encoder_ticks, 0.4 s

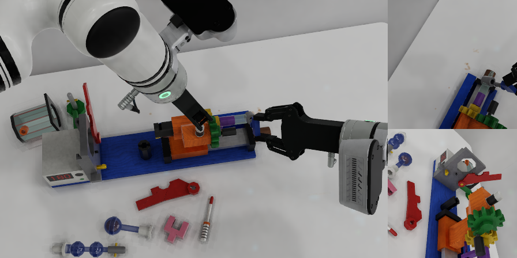R joints 41 73 8 74 49 28 146, 419 -108 147, 50 71 -50, 70 1 72, 29. L joints -84 -81 -36 -72 87 -63 0, 418 5 226, 18 -29 -94, -86 -51 0, 0. Camera 110 55 785, 45 -7 -89, -15 -99 0
2515,2883,2135,2891,2607,2369,3712,29,1090,1131,1636,1232,3037,1333,2044,0

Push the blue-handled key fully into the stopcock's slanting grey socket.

2494,2913,2118,2823,2602,2453,3754,0,1090,1131,1636,1232,3037,1333,2044,0
